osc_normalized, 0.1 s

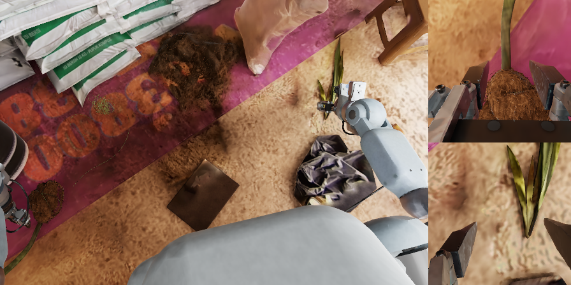R 441 -489 109, 44 -9 -89, -27 -96 -4, 70. L 258 629 143, -32 18 -93, 52 85 -1, 42. Camera 110 21 1199, 25 -6 -97, -23 -97 0

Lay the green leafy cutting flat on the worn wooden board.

[0.010, -0.023, -0.004, -0.010, -0.001, -0.017, -0.39, 0.000, 0.000, 0.000, 0.000, 0.000, 0.000, 0.17]
